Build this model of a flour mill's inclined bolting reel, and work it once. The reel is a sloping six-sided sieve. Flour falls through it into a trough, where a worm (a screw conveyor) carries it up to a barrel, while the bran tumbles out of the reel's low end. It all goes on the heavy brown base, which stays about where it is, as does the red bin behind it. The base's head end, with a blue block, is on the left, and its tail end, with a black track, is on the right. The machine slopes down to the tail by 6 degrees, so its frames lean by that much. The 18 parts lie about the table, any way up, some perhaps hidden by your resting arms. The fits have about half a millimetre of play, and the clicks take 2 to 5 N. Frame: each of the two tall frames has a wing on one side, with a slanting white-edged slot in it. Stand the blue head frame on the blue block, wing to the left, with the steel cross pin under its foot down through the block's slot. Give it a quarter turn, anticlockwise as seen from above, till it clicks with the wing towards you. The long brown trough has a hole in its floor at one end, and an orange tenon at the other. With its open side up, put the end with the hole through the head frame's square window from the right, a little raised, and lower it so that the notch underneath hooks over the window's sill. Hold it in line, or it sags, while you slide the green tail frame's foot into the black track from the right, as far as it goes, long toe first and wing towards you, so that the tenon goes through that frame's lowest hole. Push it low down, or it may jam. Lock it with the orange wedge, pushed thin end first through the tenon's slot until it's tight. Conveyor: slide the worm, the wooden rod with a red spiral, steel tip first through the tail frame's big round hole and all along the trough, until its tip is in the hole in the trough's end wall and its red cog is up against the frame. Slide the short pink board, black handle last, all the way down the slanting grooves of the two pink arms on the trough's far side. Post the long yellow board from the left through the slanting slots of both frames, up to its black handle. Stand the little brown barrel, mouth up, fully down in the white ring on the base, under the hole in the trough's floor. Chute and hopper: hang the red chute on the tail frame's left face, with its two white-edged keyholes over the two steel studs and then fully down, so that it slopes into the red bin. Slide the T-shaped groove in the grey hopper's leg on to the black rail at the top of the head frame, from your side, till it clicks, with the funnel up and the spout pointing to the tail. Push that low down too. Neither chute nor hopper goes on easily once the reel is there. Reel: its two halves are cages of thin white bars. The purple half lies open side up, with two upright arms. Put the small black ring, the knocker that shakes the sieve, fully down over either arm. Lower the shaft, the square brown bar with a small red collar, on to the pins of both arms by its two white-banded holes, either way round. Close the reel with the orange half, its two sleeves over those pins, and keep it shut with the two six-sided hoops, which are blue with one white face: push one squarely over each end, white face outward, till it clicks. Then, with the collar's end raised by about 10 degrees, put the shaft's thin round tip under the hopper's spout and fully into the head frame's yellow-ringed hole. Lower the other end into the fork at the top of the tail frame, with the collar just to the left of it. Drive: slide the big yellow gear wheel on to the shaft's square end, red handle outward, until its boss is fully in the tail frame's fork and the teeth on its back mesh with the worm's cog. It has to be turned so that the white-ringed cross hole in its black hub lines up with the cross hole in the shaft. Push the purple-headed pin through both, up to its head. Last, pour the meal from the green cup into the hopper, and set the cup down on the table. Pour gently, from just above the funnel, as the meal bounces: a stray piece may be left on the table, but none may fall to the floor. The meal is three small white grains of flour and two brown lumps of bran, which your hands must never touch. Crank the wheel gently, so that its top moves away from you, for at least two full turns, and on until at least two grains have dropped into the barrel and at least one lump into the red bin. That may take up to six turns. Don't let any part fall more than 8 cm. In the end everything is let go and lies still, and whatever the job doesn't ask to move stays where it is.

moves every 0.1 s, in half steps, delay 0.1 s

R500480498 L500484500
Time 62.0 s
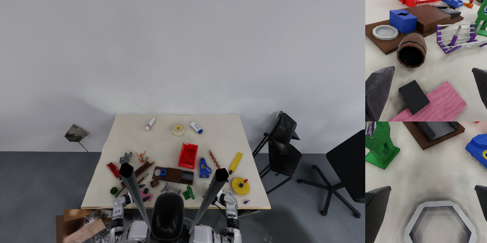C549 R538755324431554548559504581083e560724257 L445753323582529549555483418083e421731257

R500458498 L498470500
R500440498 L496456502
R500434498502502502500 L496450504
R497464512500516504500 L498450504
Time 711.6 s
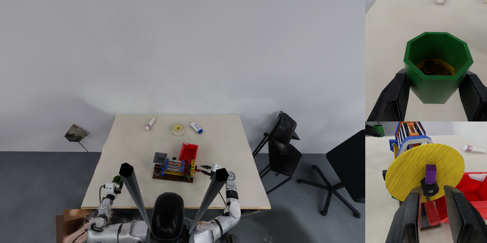C549 R527723348407516535534491594021e561709286 L400742340514527595599502485046e407701266

L565434561508542500490e501500522
L571432558506544500490e501502524
L575426558508544500490
L581420556506544502490
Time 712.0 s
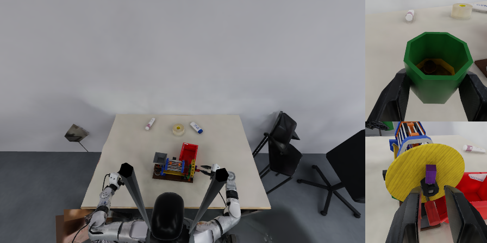C549 R527723348407516535534491594021e561709286 L412731351539523589592502460046e407701271

L583422550504542502490
L584424538500542504490
L582422530500542506490
L579422516497542510490
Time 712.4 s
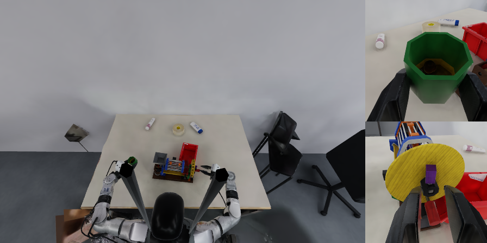C549 R527723348407516535534491594021e561709286 L427716359560521577578506438046e409700279

L577422508495542514490
L570426496491540518490
L566432489489536521490
L563448483487534523490
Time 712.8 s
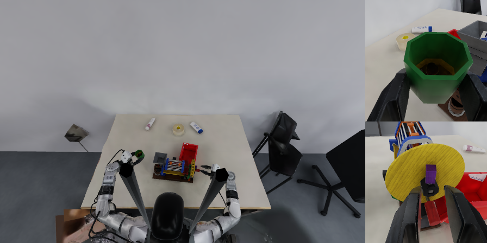C549 R527723348407516535534491594021e561709286 L440702360575529560559511420046e412696288

L565458483487536523490
L569470486487538521490
L574476492487538521490
L574486494489536521490
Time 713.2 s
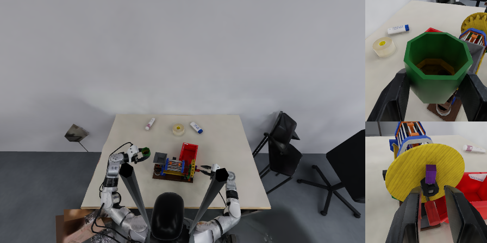C549 R527723348407516535534491594021e561709286 L452695358582542539539511408046e418691296

L568490495491532518490
L550494495495524514490
L542496494497520514490
L538496494499520512490
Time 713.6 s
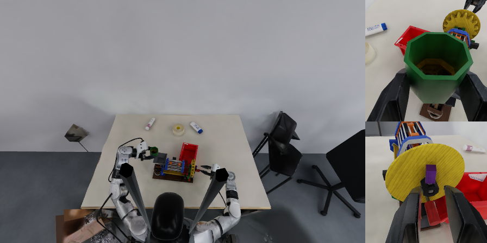C549 R527723348407516535534491594021e561709286 L462696358582551524524508403046e425688304

L538494492501520512490
L526490495502512506490
L512494493504506504490
L506496494506506500490
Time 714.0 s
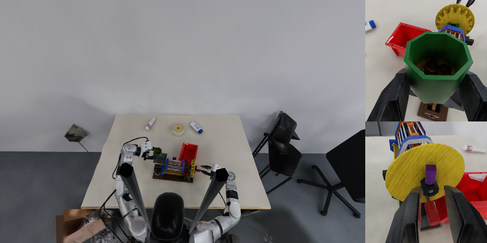C549 R527723348407516535534491594021e561709286 L465697358581556518517507402046e428687306

L506500494506506500490
L506496496506506498490
L508494494506506498490
L508494494506506498490e492492492
